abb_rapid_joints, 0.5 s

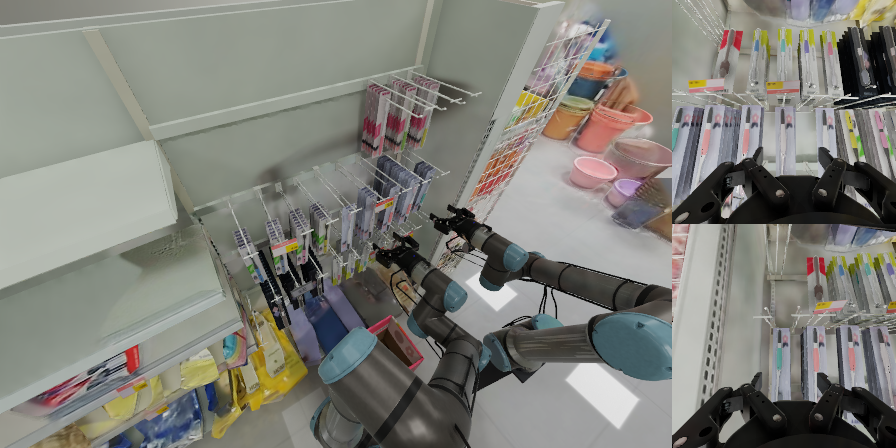R joints 76 -106 144 -208 -77 -2, 497 -272 963, 98 0 -18, 0 100 0, 87. L joints 15 -82 122 -181 -16 -38, 501 -14 946, 98 4 -17, -5 100 0, 87. Camera 70 433 1690, 58 -34 -74, -50 -86 0
T_ROB_R: MoveAbsJ [76.5,-106.0,144.2,-207.7,-76.7,-2.3], vmax, fine, tool0;
T_ROB_R: g_MoveTo 87.3;
T_ROB_L: MoveAbsJ [15.3,-81.7,121.6,-180.7,-16.0,-38.1], vmax, fine, tool0;
T_ROB_L: g_MoveTo 87.2;

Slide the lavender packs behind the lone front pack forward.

T_ROB_R: g_MoveTo 87.6;
T_ROB_L: MoveAbsJ [14.9,-82.1,121.9,-179.7,-15.8,-39.0], vmax, fine, tool0;
T_ROB_L: g_MoveTo 87.6;
